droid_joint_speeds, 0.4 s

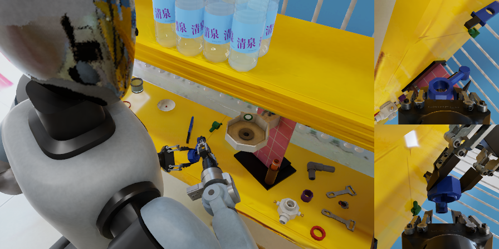R joints -31 59 -46 99 -82 -8 -2, 420 172 106, 51 83 -22, -30 41 86, 38. L joints 104 -78 -28 -119 -144 9 -4, 352 149 93, 92 -29 -25, 38 68 63, 46. Camera -61 -361 924, 42 56 -71, 80 -60 0

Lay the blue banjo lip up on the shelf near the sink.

[0.01, 0.04, -0.01, -0.03, -0.01, 0.00, -0.02, 0.72, 0.00, 0.00, 0.00, 0.00, 0.00, 0.00, 0.00, 0.65]
